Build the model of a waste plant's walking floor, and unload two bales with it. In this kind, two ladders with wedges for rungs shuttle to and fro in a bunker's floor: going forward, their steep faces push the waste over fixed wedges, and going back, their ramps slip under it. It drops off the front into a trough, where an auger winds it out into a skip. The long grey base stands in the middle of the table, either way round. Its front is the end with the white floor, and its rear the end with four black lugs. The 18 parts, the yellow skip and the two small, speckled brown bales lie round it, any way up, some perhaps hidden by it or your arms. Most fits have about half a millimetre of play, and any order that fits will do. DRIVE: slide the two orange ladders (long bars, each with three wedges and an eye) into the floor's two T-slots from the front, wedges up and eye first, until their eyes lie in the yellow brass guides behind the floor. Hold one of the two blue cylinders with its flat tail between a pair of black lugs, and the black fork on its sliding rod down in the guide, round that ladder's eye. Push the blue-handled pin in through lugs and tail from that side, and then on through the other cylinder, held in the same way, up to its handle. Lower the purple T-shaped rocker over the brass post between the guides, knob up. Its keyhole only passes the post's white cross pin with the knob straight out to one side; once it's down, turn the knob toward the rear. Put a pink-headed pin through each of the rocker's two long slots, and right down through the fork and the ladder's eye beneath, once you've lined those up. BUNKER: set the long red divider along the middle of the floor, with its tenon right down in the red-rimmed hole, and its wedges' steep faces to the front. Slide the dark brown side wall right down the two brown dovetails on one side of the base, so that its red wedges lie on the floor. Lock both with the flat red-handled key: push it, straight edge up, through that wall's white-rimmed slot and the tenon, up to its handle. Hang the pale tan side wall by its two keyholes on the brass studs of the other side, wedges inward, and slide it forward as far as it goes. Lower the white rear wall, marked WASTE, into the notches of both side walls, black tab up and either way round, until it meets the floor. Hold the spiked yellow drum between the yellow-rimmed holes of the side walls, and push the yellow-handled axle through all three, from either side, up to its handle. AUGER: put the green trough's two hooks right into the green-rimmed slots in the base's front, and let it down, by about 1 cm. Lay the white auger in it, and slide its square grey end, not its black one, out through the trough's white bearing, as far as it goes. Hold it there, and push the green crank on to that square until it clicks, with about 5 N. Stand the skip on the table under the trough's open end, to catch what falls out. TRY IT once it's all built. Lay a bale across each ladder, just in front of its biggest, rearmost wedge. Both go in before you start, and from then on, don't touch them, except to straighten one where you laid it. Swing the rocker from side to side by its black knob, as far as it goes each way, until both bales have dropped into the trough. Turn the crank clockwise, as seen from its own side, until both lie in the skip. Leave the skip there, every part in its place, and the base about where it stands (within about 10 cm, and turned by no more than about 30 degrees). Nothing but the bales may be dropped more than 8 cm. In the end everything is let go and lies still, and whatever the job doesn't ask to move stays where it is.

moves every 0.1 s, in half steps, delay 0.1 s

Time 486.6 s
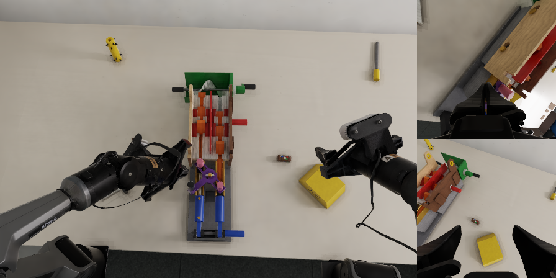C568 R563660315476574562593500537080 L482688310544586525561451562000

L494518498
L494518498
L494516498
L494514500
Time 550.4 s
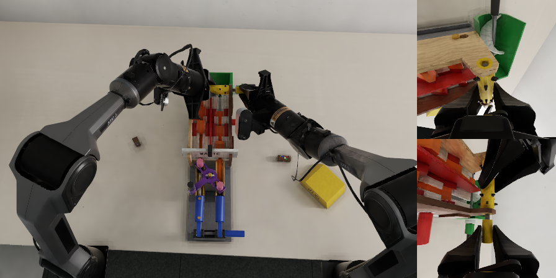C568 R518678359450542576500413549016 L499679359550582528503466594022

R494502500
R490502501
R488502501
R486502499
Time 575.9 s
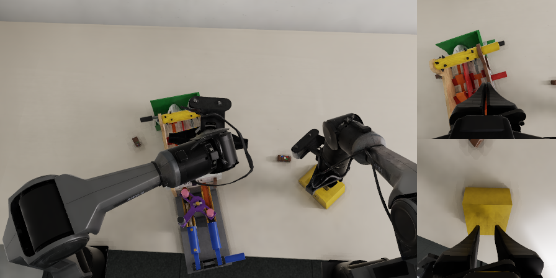C568 R572701304517597480576500565022 L494673326490587548598516492000

L481482475501546526500
L481484475501544526500
L481486473501544526500
R481488521510504497500 L481490473501542526500
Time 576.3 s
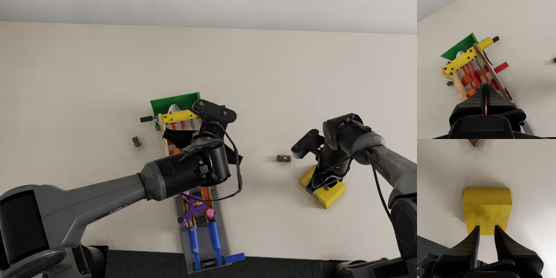C568 R572701304517597480576500565022 L492669322492585551591527468000

R462476542520508493500 L481494475501538524500
R457472550524510493500 L483498481501532520500
R453466551526512493500 L483500481501530518500
R449462549528514495500 L485502481501528518500
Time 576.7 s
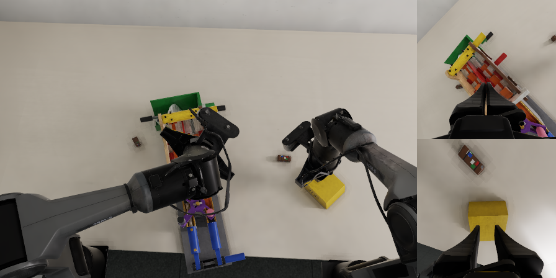C568 R566698310518598488578493563022 L490667317494585553579536450000

R445460549530514494500 L485502479501530518500
R440458545530516496500 L485504479501530518500
R438458543530516500500 L483504479501530520500
R436458539530516502500 L483506479501530520500
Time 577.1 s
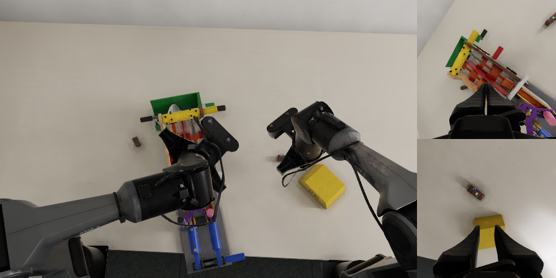C568 R555693317520598501581483556022 L489666314496584553567542438000

R432458536530516504500 L483506477501530520500
R430458532530516506500 L483508477501530518500
R429458530530514508500 L483508477501528518500
R427458526529514510500 L481510479501528518500
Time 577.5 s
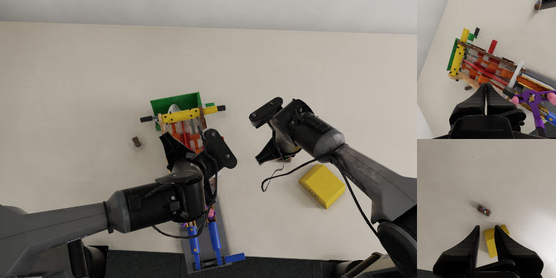C568 R543687322518597515586477546022 L487666309498584554551547428000

R423460524529514512500 L481512479501530520500
R421460522529516514500 L481512477501530520500
R419464516527516519500 L483514477501530520500
R419468512525514519500 L481514477501530518500
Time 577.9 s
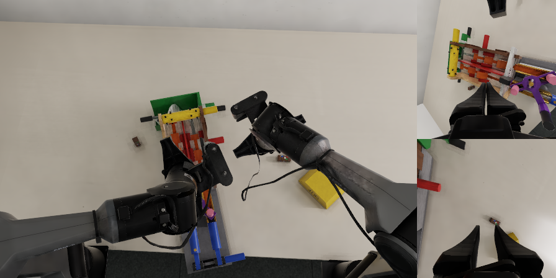C568 R531680325513595528590477537022 L485667305499584554535551421000

R417472512523514521500 L481514477501530518500
R412476511523512523500 L481514479503530518500
R408478507521512525500 L481516479503530518500
R408480505519510525500 L481518479503530518500
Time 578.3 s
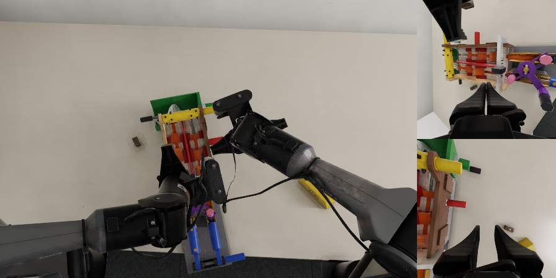C568 R517676325506592538595483528022 L482668301501584554517553417000

R406486505519510527500 L481518477501532520500
R406494503517510527500 L481518477501532520500
R418498504515508525500 L483518481503530518500
R439516513511504519500 L479520477503532518500
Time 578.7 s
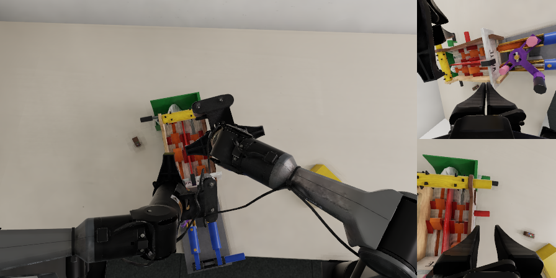C568 R503674324496589546598493521022 L480670297503584554498554416000

R455532524509502514500 L475522475503538520500
R471528524504502508500 L475524473503542522500
R485518517 L475526475505546524500
R493506510 L477528477505546522500
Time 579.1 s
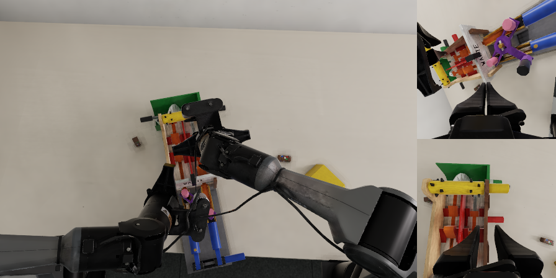C568 R497678326492587548598498519022 L475672292505584554475553419000

R493500510 L479528479507546522500
R493500510 L483530485509546520500
R493500510 L485530489509546518500
R496502508 L492522494507532512500
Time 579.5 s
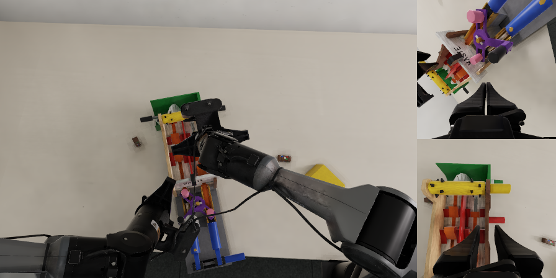C568 R496678326491587549598499519022 L471676289508583555450551430000

R498502506 L496522502504520508500
L500522508504512504500
L501522510502510504500
L501522510502508504500
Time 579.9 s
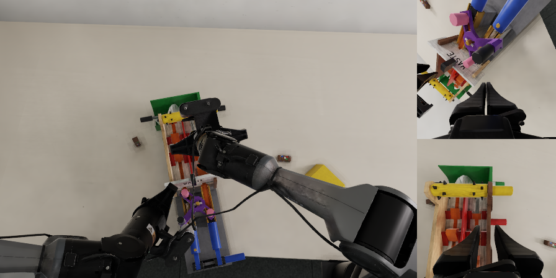C568 R495678327490586549598500519022 L471678289512582556441551437000

L499524512502506506500
L497526512502506506500
L497524510502504506500
L498520506502504504500
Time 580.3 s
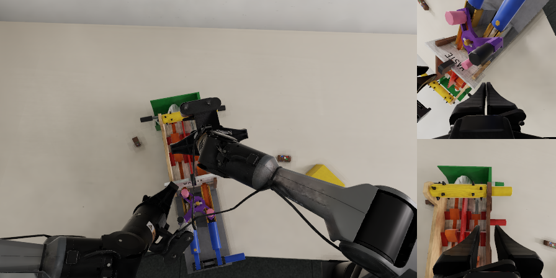C568 R495678327491586549598500519022 L471680290513582556439551440000

L498516504
L498514502
L498514502
L496512502
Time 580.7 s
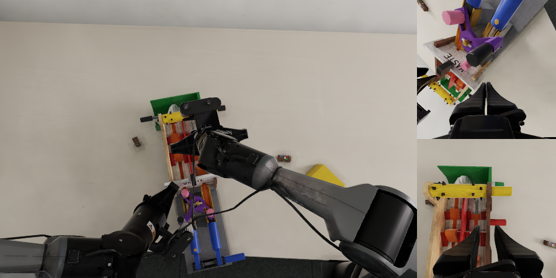C568 R495678327491586549598500519022 L471681291513581556437551441000

L498510502
L498506502
hold
hold
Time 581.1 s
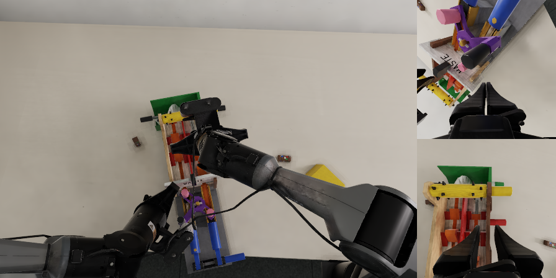C568 R495678327491586549598500519022 L471682291512582556437550441000

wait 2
R500514508 L502512506
R501526516 L507520512500498502500
R499530518502498498500 L507522514
R499530516 L509518514
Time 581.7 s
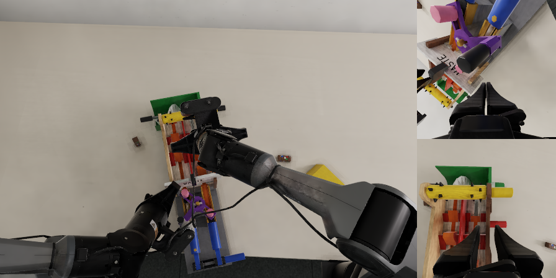C568 R495680329491586550598500519022 L471684292511582557437550441000

R499524512 L507514512
R499520510 L507512510
R500514506 L504508506
R500514506 L504506508
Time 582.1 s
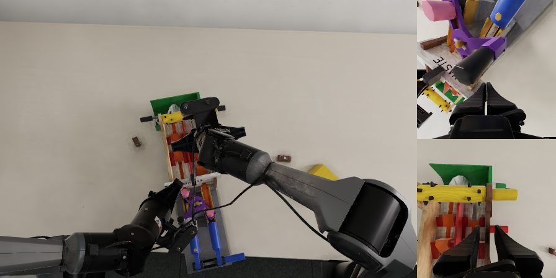C568 R495684331491586550598499520022 L472687294511582557437550440000

R500514506 L504506508
R500516508 L505506510
R500518508 L504506508
R500512504 L502504506
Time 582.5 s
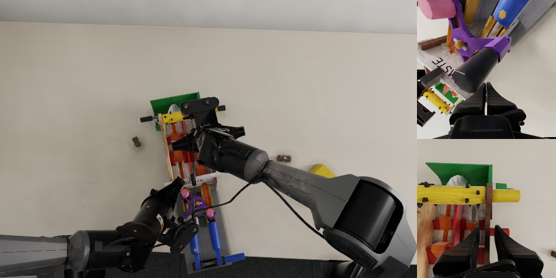C568 R495686332491586550598499520022 L472688295511582557437550440000

R500506502
hold
hold
R500502500498500500478
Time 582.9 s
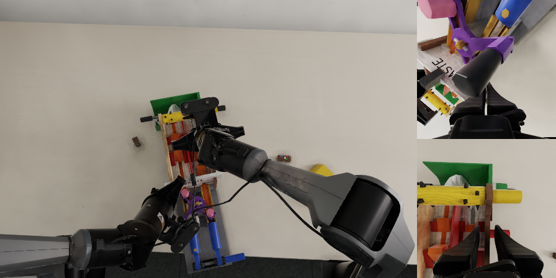C568 R495687333491586550598499520022 L473688296511582557437550440000

R500502498498500500478
R500502498500500500492
R502500500500500500494
R502502500500500500494
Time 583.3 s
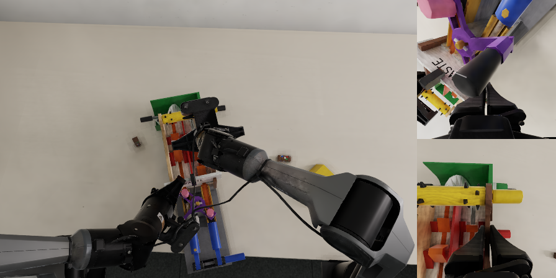C568 R495687333491586550598499520007 L473688296511582557437550440000

R502502498500500500494
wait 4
R502500502 L502500504
R504498506 L504498508
R505496510 L507496512
R505494512 L509494514
R507492516 L513492513
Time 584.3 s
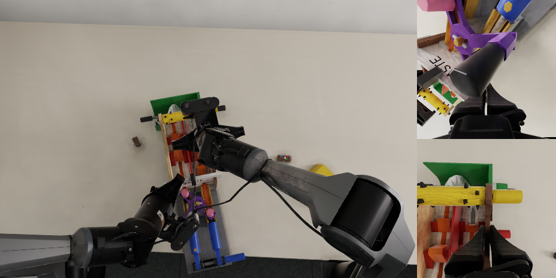C568 R495687333490586550598500520007 L472689297510582556437549440000

R507492520 L515492513
R509490522 L515490515
R509490524 L515488519
R509490524 L513488519
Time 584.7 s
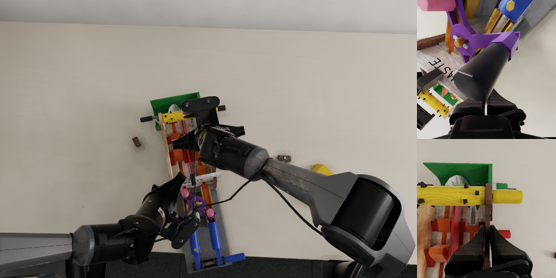C568 R495687333490586549598501519007 L473689297510583555437548439000

R509490522 L513488517
R507490520 L511488515
R507490520 L511488513
R507490520 L511488513
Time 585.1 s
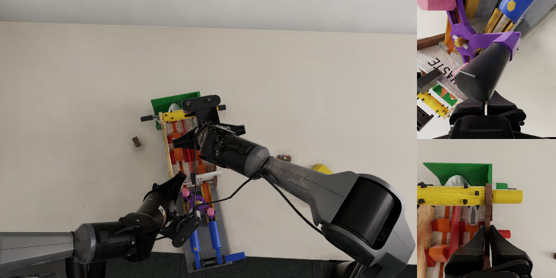C568 R495687334490587549598501519007 L473689298510583555437548439000

R507492518 L511486513
R507492516 L511486513
R507492514 L511488511
R505492512 L510490507
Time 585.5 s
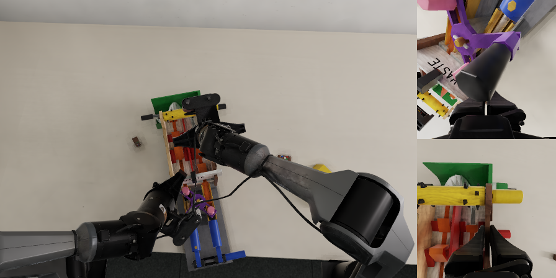C568 R495687334490587548598500519007 L473689299510583555437548439000

R504494508 L510490505
R502494506 L508492502
R502494506 L506492502
R502494504 L506492502
R502494504 L506494500
R502494504 L506494500
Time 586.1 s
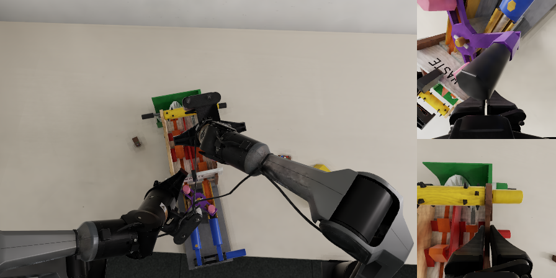C568 R496687335490587549598500519007 L473689300510583556437548440000

R500494502 L504496500
R500494502 L504498500
R500496502 L502498498
R500496502
R500496502
R500496502
R500496500
R500496502
R500496502
R500496500
R500496500
R502496504 L502500504
R504496506 L504500506
R509496510500502500494 L505502510
R511498513 L509502514500504498500
R515498517500504500494 L511502519
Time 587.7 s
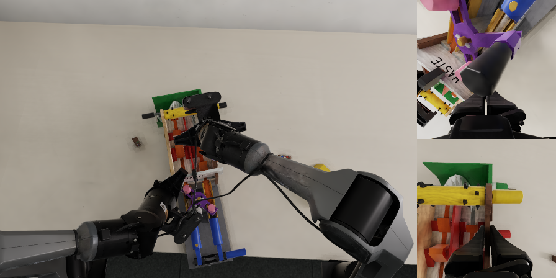C568 R496687335491587549598500519007 L474688300510582556437549439000

R517498521502504500494 L511502523500506500500
R517498525502504500494 L511502527500506500500
R516498529502504502494 L512502529500506502500
R516498533502504502494 L512502531502506502500
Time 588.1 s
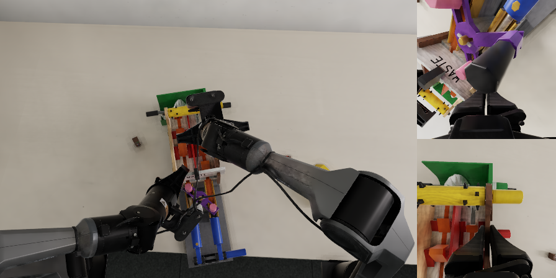C568 R498687336493587548599499516007 L475688301512583555437549440000

R514498533 L512504531502506502500
R509498528504502502494 L509506528500508504500
R505498520 L507512520498508504500
R503498518502502502494 L503516516496506506500
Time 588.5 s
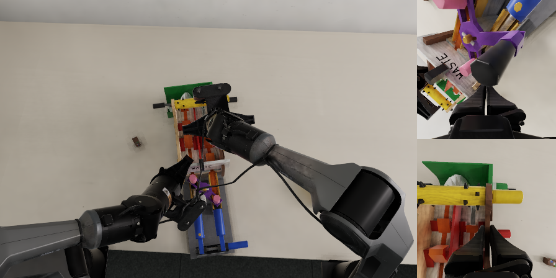C568 R502687341495587549599498513007 L477686307515581557436552443000

R503498516 L503518516496506504500
R505498518500502504494 L503518516496506504500
R505498518 L503518516496506506500
R505498516500504504494 L503518516496506506500
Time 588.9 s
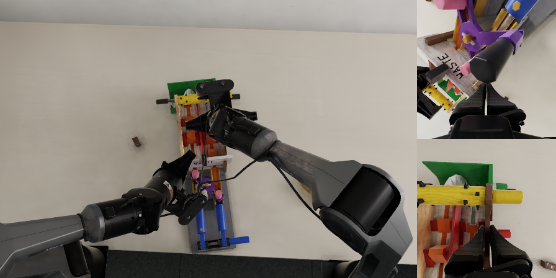C568 R503687344496587550599498512007 L479686310517581557435552445000

R505498516 L503520516494504506500
R505498516 L503520516494504504500
R507498516500504504494 L503520516494504504500
R505498514 L503520516494504504500
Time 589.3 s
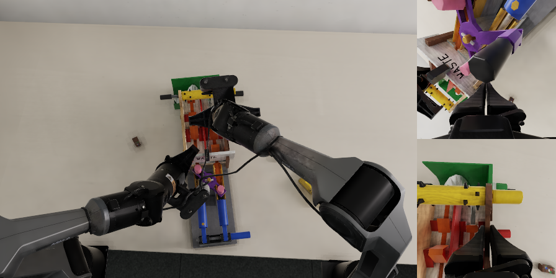C568 R506687346497587550600498510007 L480686313518581557433552447000

R505498514500504504494 L501520514494504504500
R505498514 L501522514494504504500
R505498514500504504494 L501522514494502504500
R501500510 L499522510492502504500
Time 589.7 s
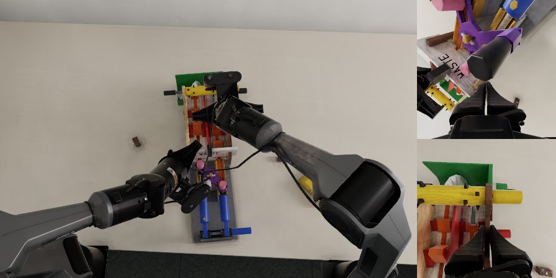C568 R508687349498587550600498508007 L482686316519580556431552450000

R500500508498504504494 L498524508492500504500
R501500510 L499524510492502504500
R500500508 L498524508492500502500
R500502506500504504494 L496526506492500502500
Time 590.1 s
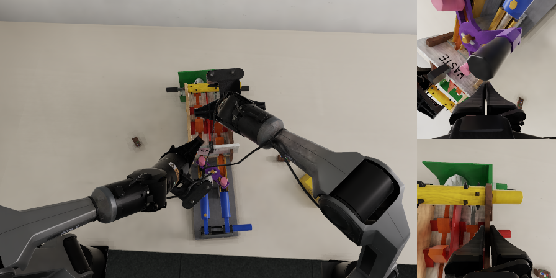C568 R509687351498587550600498507007 L483685318520580556430552451000

R498502504 L496526506492500502500
R496502502 L496526502492500504500
R496502500 L494526500492498504500
R494502498 L494526496492498504500
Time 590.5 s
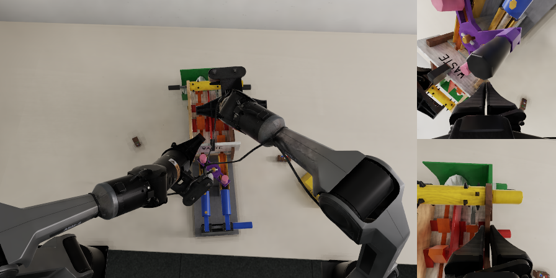C568 R510687352499586550600498506007 L483685320521580556429552452000

R492502498 L492526496492498502500
R492502498 L492526496492498502500
R492502498 L492526496492498504500
R492502498 L492526494492498504500
R492502498 L492526494492498504500
R492500498 L492526496492498504500
R494500498 L492526494492498504500
R494502498 L492526494492498504500
R494500498 L492526494492498504500
R494500498 L492526496492498504500
R494500498 L492526496492498502500
R494500498 L492526494492498504500
R496500498 L492526494492498504500
R496500498 L492526494492498502500
R496500498 L492526496492498504500
R496500498 L492526496492498504500
R496500498 L492526494492498504500
R496500500 L492526494492498502500
L492526496492498502500
L492526494492498504500
L492526494492498504500
R496500500500500502516 L490518493492496502500
R496500500500500502516 L489510489492496502500
R498500498498500500512 L487502487492496504500
R503508488496498494500 L485494485492496504500
